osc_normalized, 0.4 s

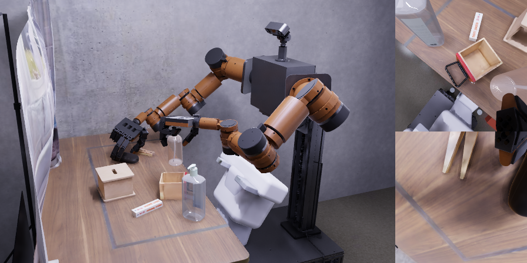R 679 -357 36, 15 -18 -97, -96 -28 -10, 102, tips -93 -62 158, -142 -169 148, -118 -190 146, -38 -91 42, -19 -109 35. L 500 49 224, 3 -6 -100, 98 -20 4, 57, tips -90 70 152, -118 143 150, -84 149 150, -37 91 42, -18 109 36. Camera 987 1677 902, -32 -88 -34, -94 34 0

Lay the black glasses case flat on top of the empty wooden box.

[0.019, 0.062, -0.073, 0.014, -0.001, -0.001, -0.10, 0.001, -0.018, -0.013, 0.093, 0.100, 0.029, 0.100, 0.116, 0.031, 0.000, 0.000, 0.000, 0.000, 0.000, 0.000, 0.205, 0.470, -0.009, 0.073, 0.003, 0.107, 0.26, 0.000, 0.000, 0.000, 0.000, 0.000, 0.000, 0.000, 0.000, 0.000, 0.000, 0.000, 0.000, 0.000, 0.000, 0.000]
